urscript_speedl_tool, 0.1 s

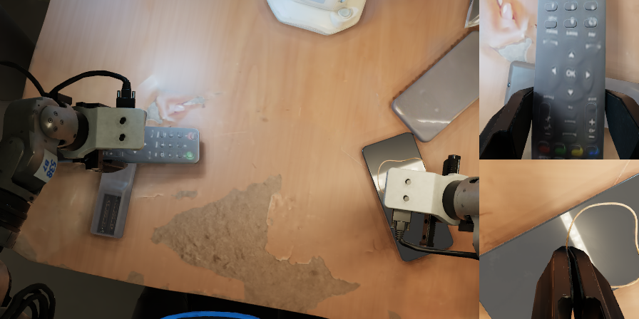R 245 840 53, -36 93 6, 15 -1 99, 1. L -144 831 128, 43 90 -1, -2 0 -100, 52. Camera 861, 2 99 13, 100 -2 0

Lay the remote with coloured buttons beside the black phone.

speedl(in_tool([0.004, 0.000, -0.008, -0.02, -0.01, 0.07]), a=5) # right
rq_move(255) # right
speedl(in_tool([0.045, -0.004, -0.030, 0.00, 0.00, 0.00]), a=5) # left
rq_move(138) # left
